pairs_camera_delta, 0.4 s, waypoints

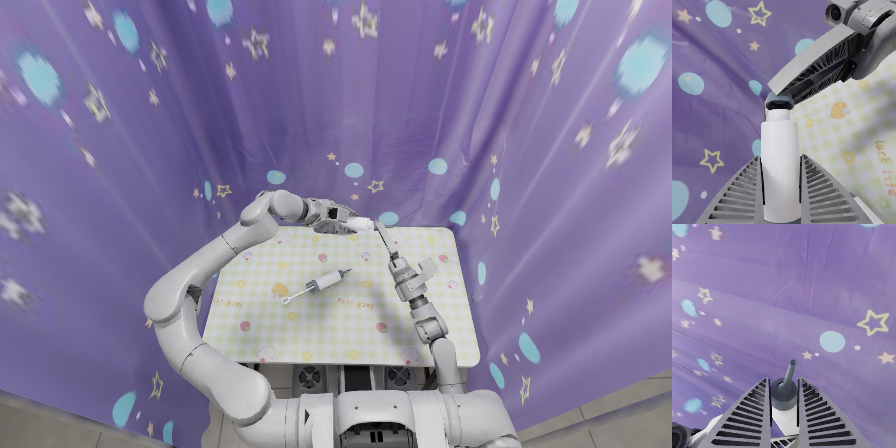R 143 13 1123, -41 -87 28, 15 23 96, 30. L 56 -1 1150, 63 15 76, -12 99 -10, 43. Camera 1255, -3 -62 -78

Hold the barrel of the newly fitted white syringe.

R: position x=-5 y=-1 z=+2 rotation rx=+0.1 ry=-0.3 rz=+0.3 grip=-30 | L: position x=+0 y=+0 z=+0 rotation rx=-0.1 ry=-0.1 rz=+0.0 grip=-43
